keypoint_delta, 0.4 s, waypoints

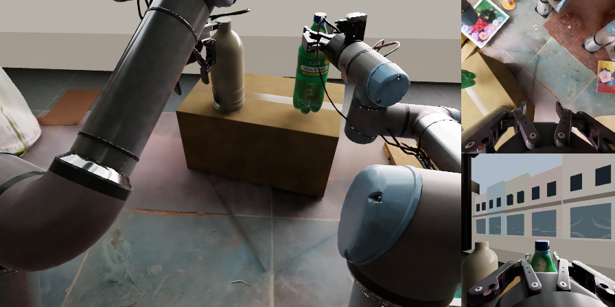R 215 328 812, -26 0 96, 96 0 26, 55. L -111 379 638, 1 100 -1, -81 0 -58, 70. Camera 866, -3 69 72, 100 5 0

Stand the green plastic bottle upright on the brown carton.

R501504499535500510460499490 L500501500504499503497499497
